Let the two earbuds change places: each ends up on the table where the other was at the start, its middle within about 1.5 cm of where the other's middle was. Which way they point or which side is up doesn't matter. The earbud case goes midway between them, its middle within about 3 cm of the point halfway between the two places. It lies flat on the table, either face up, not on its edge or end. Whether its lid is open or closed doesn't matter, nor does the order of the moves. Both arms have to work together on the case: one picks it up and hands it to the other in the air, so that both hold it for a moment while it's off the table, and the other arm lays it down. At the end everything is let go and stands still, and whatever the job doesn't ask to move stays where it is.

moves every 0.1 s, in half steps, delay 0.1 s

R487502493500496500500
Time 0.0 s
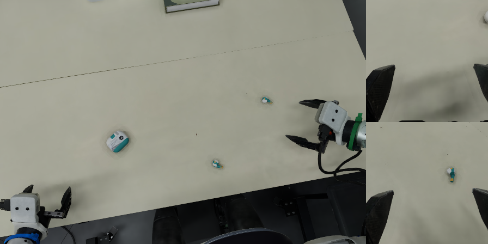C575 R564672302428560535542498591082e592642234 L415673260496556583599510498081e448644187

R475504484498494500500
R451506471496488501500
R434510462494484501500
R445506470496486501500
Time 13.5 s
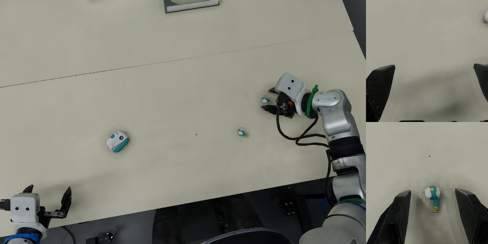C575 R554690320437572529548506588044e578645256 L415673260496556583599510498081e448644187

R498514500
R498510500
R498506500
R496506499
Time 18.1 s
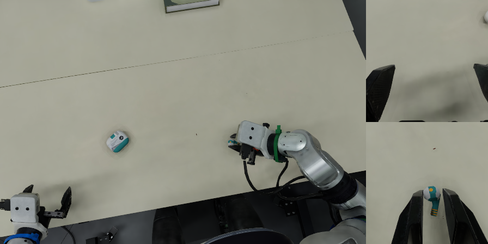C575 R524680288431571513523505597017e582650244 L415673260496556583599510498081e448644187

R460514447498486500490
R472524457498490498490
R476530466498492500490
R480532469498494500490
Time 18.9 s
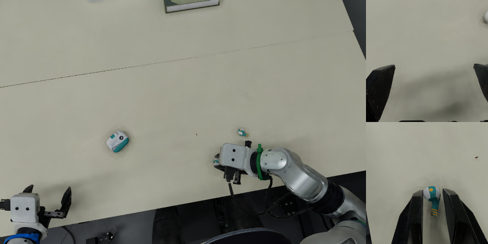C575 R517686279430571507515506599017e580653242 L415673260496556583599510498081e448644187

R495526493
R496522491
R496520491
R496520491
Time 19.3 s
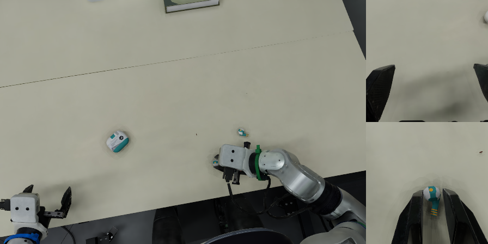C575 R517689279430571507515505599017e580653241 L415673260496556583599510498081e448644187

R495518493
R496514491
R496508491
R496506491
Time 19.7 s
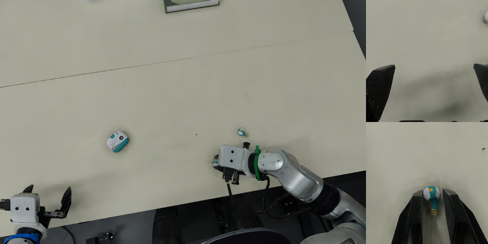C575 R517690279430571507515505599017e580654241 L415673260496556583599510498081e448644187

R496506491
R496506491
R497506493
R499504496
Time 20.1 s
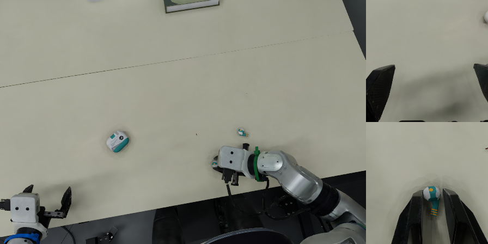C575 R517691278430571506515506599017e580654241 L415673260496556583599510498081e448644187

hold
hold
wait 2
R500500500500500500524
R500500500500500500524
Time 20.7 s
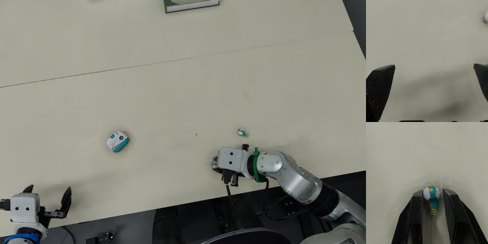C575 R517691278430571506515506599022e580654241 L415673260496556583599510498081e448644187

R502486502500500500518
R502472502
R515446515
R527432526
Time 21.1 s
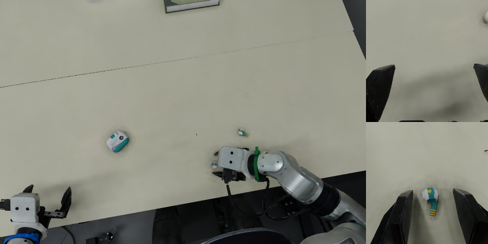C575 R517687279430571506515506599039e581653242 L415673260496556583599510498081e448644187

R544448542
R553470550
R557484557
R554492556502502502505
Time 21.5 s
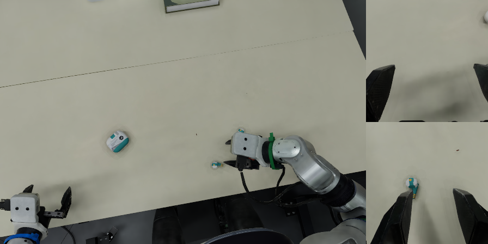C575 R526681286431572505515506599039e584648245 L415673260496556583599510498081e448644187

R547498551502502502505
R542500546
R531498535
R526498532
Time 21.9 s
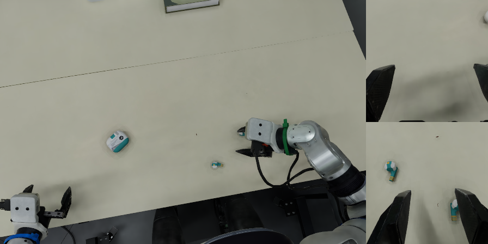C575 R532682292430571505515508599044e585646245 L415673260496556583599510498081e448644187

R522498529
R523500527
R522498523
R520498523
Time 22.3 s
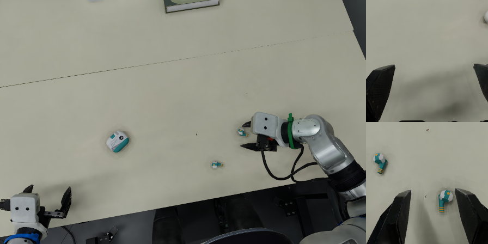C575 R535684295430571505515508599044e585646246 L415673260496556583599510498081e448644187

R514496519
R515496517
R513498517
R515498517
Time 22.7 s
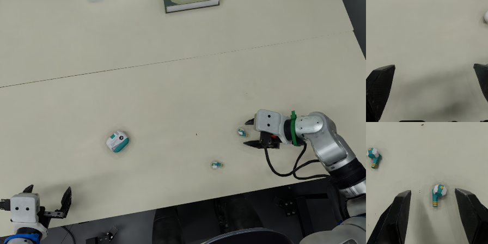C575 R537684297430571505515507599044e585646247 L415673260496556583599510498081e448644187

R511496515
R506494509
R504492509
R502492509
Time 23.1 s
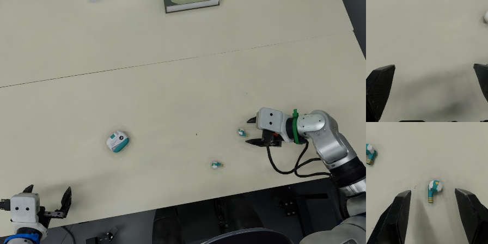C575 R538685298430571505515507599044e585645247 L415673260496556583599510498081e448644187

R503492507
R503494507
R503494507
R503494507
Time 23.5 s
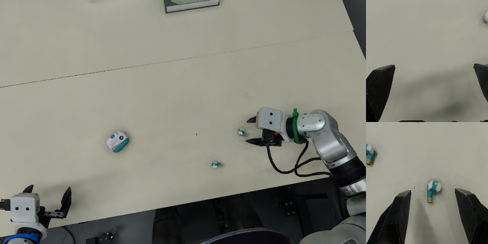C575 R538684298430571506515507599044e585645247 L415673260496556583599510498081e448644187

R503496505
R504498503
hold
hold
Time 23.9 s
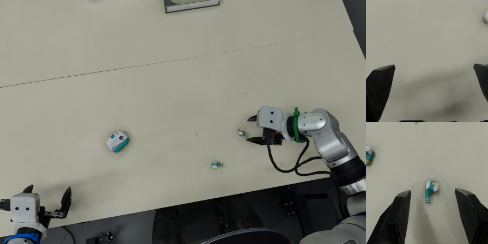C575 R538684299430571506515506599044e585645247 L415673260496556583599510498081e448644187

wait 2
R490512500
R481524502
R480534500
R484540499
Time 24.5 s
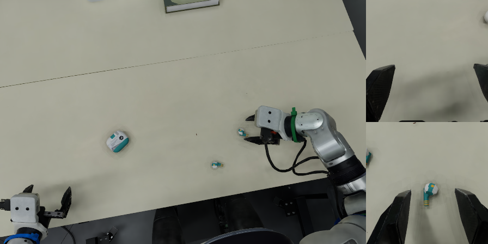C575 R536687299430571507516506599044e584647248 L415673260496556583599510498081e448644187

R490532498
R493524496
R495514497
R495510497
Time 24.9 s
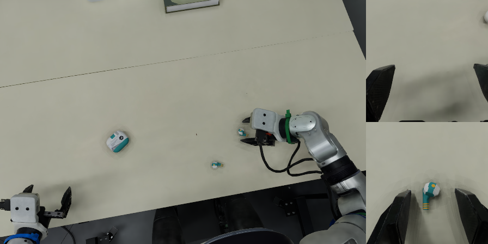C575 R536691300430571507516506599044e582648248 L415673260496556583599510498081e448644187

R495508495
R493504494
R493504494
R493504494
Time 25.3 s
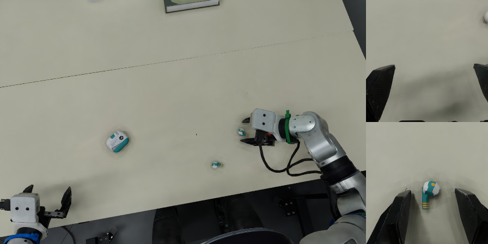C575 R536691300430571507516506599044e582648248 L415673260496556583599510498081e448644187

R493504494500498500460
R495504495500498500460
R498504498500500500471
R500504498498500500484
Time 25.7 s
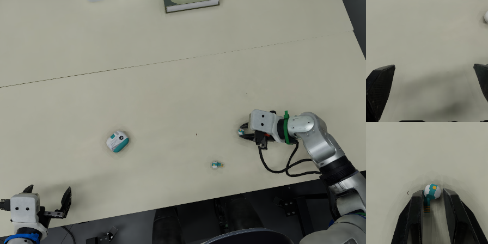C575 R535691299430571507515505599018e582649248 L415673260496556583599510498081e448644187

R500504498498500500484
R500504498498500500484
R500488498
R500472498
R500460500
R499452504
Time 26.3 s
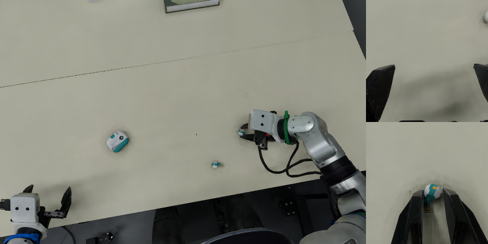C575 R535689299431572506515507599018e582648248 L415673260496556583599510498081e448644187

R499466506
R499478506
R499486504
R499486506
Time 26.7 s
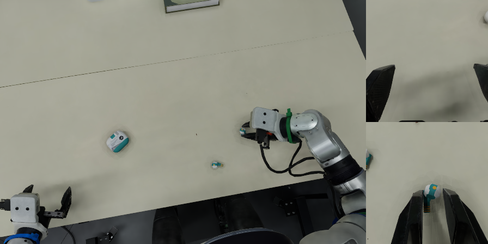C575 R535686299431572506515507599018e583647248 L415673260496556583599510498081e448644187

R499488506
R499492504
R500494502
R500496502
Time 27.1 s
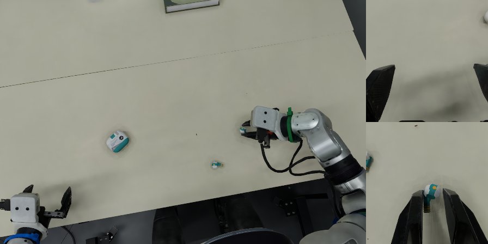C575 R535685299430571506515506599018e583646248 L415673260496556583599510498081e448644187

hold
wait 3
R508494510500502500490
R516486520500504500490
R529482537500516500490
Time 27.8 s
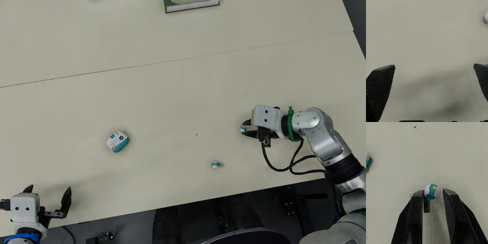C575 R536684301430571507516506599018e583646249 L415673260496556583599510498081e448644187

R537484547500524500490
R543490556500534500490
R547494559500540500490
R547498559500544500490
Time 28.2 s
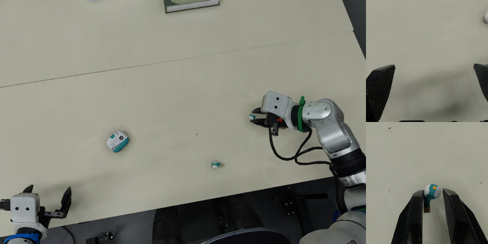C575 R544681309433571519533505594017e583644251 L415673260496556583599510498081e448644187

R545502557498544502490
R540506551498540502490
R537510547498536500490
R527522534500528500490
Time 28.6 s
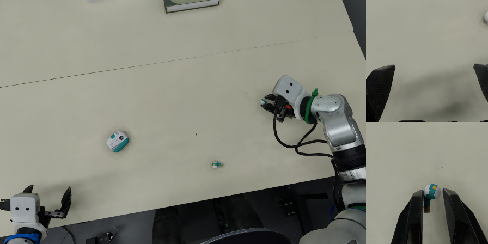C575 R552682318439571534554506584017e582645252 L415673260496556583599510498081e448644187

R521530525500520500490
R515528515500512498490
R511526508500506498490
R501522504
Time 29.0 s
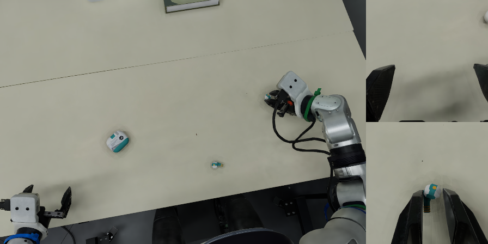C575 R555686320442571540562507578017e580646253 L415673260496556583599510498081e448644187

R498522502
R498522500
R498518500
R498518500
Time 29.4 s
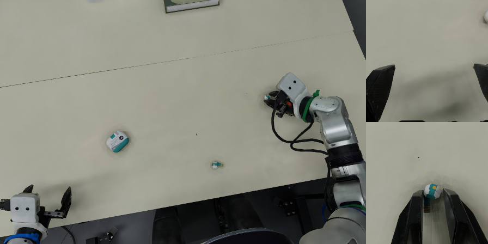C575 R555689321442571540563507577017e579647253 L415673260496556583599510498081e448644187

R496520497
R496516499
R496510499
R496508497
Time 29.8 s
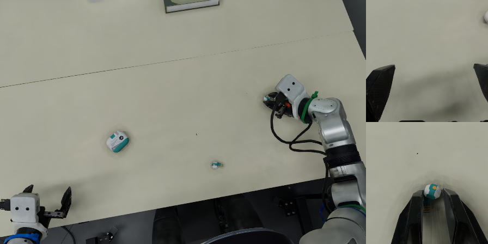C575 R555691321442571540563507577017e579648253 L415673260496556583599510498081e448644187

R495506497
R495504497
R495504497
R496504497
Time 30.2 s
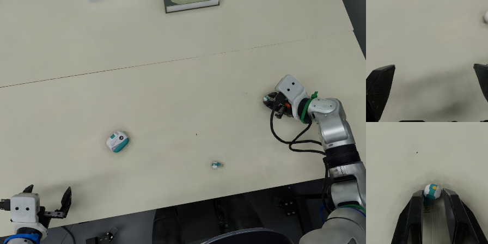C575 R555691321442571540563507578017e579648253 L415673260496556583599510498081e448644187

R498504498
R498504498
R498504498
R498504498
R500504498
hold
R500504498498500500524 L505500503498504502500
R500502498498500500524 L511500508494508501500
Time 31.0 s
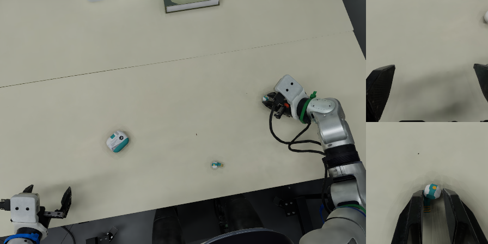C575 R555691321442571541562506578022e579648253 L415673260496556583599511498081e447644188

R500488498498500500518 L521502517489518502500
R503474496 L530504521485524503500
R497446495504498503500 L538508524481530504500
R492420498509494506500 L541512527477532503500
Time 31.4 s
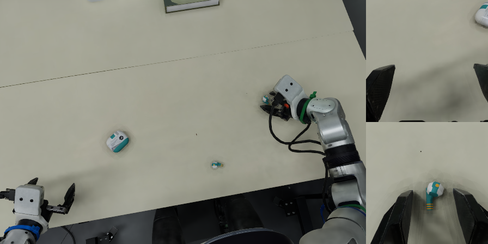C575 R555689319443573539562507578040e580647252 L420672265505561579598512484081e444641191

R478410489517486516500 L547512530474534505500
R469412481522478523500 L547516528472534504500
R462416476527474528500 L547518528472534504500
R462412478531472529500 L549518531472534504500
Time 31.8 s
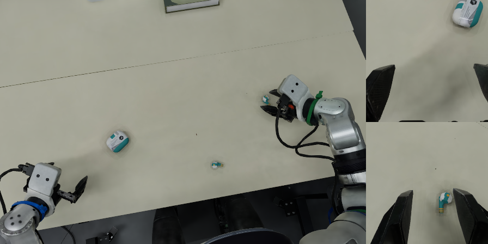C575 R549678316432563537553507585040e583646249 L429672272520571567591512460081e439638200

R460414475531472529510 L549522531472532504500
R460416475529472529510 L551524531471532504500
R461420473529472529514 L551526529472530504500
R463422472529472529510 L549528529474526507500
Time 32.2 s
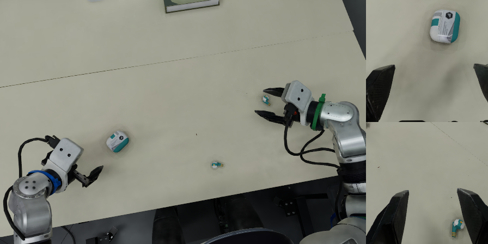C575 R542667312417546532537502593053e584647246 L440674281532579552580507440081e436635212

R463424470529472529513 L544528526478520506500
R464424468529474529509 L539526527483514505500
R464428466529474529513 L525520518489506504500
R468432469527476526509 L516514513493502503500
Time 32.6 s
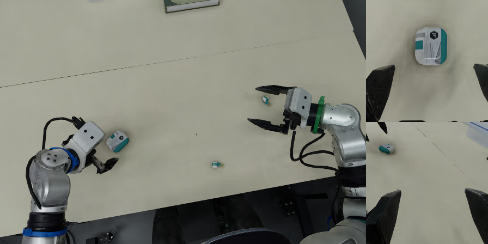C575 R533656307407527523522493597070e583649245 L448678286535584541573503431081e437636222

R480448479521482519505 L506506509
R483454482518484514508 L502500509
R485458485516486513508 L497496505
R485460485515488515500 L497496505
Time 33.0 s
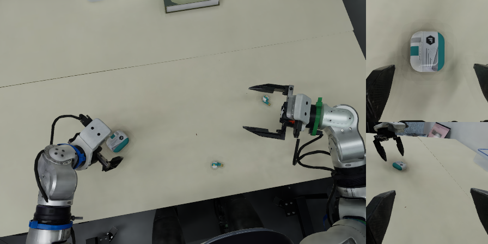C575 R529649303403517515513486598080e581651245 L449679286535585539573501431081e437637224

R490468488512492511500 L497496505
R494472491512492509500 L496496507
R494472491511492508500 L499496506
R493472492510494510500 L499496504
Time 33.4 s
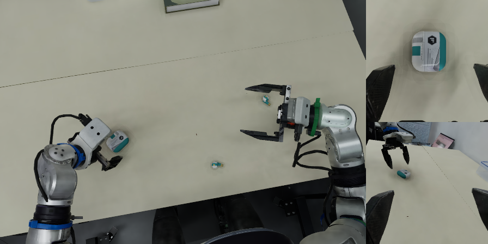C575 R526646301401512510508482598081e580651245 L449679287534585539573502431081e437637224

R493476492508494510500
R494474491511494508500
R494474491511492508500
R495480493509494506500
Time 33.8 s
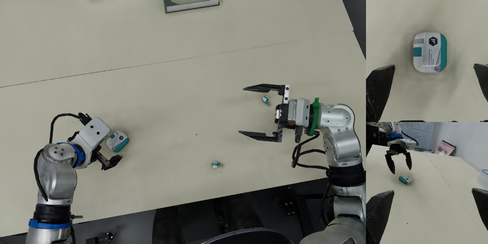C575 R525644300401508508506480598081e579652246 L449678287535585539573502431081e437637224

R499484496507498506500
R500490498
R502490498
R502488500
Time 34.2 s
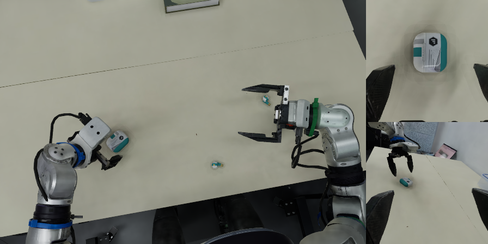C575 R524643300400507507505479598081e579652246 L449678287535585539573502431081e437637224

R502488498
R502490500
R502494500
hold
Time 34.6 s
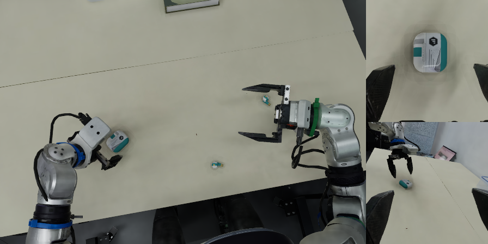C575 R524642300400506507505477597081e579652246 L449678287535585539573502431081e437637224

hold
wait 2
L507508508
L511516517500504500500
L514528521
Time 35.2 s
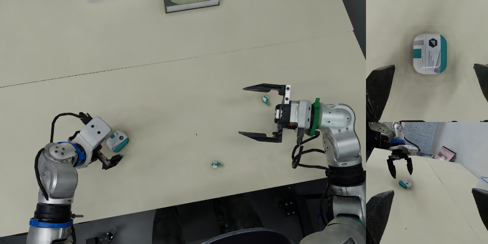C575 R525642300400505507505477597081e579652246 L450679288535585539572502431081e438638226

L512536521
L508538512
L503534507
L501524504
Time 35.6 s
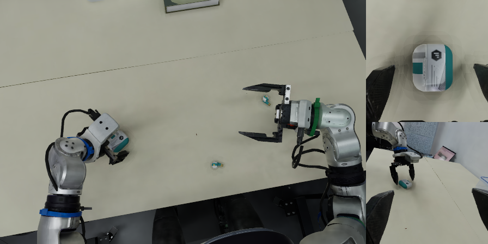C575 R525642300400505507506477597081e579652246 L452685291536585539571502430081e440640228

L502518500
L500512498
L502508498
L502506500
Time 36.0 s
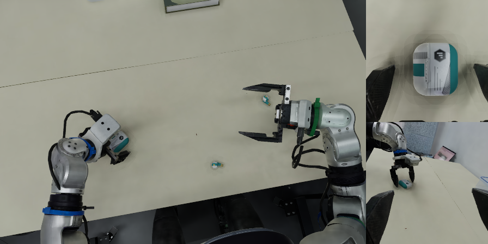C575 R525642300400505507506477597081e579652246 L452687291535585539572502430081e441641229

L502506500
L502504498500502500460
L504502501502502500460
L504502501500502500460
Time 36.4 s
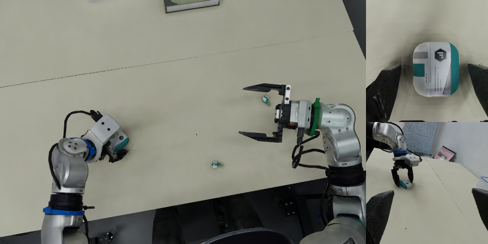C575 R525642300400505507506477597081e579652246 L452688291535585539571502430049e441641229

L502500500500500500460
L502500498500500500460
L500500498500500500460
L500500500500500500460
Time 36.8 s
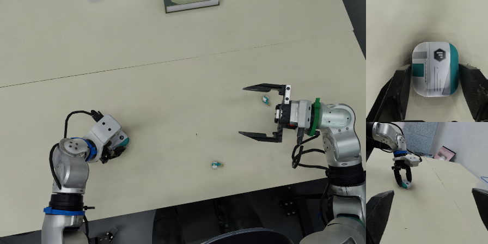C575 R525642300400505507506477597081e579652246 L452688291535585539571503430045e441641229

L500484500
L498468500
L500456500
L503452505
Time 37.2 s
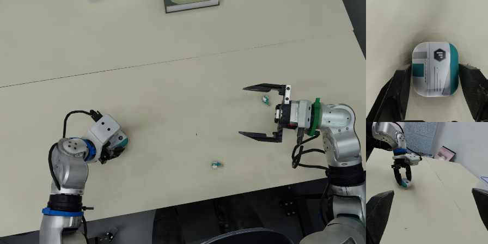C575 R525642300400505507506477597081e579652246 L451684291534586538571503430045e440640229

L505468503
L504482503
L502492502
L500492502
